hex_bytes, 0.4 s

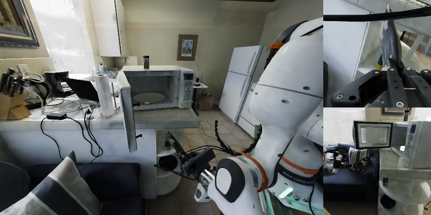R 124 467 446, -35 24 90, 87 -28 41, 6. Camera 982, 1 41 91, 100 -2 0

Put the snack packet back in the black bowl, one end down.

56B7568C38337F8579FFF
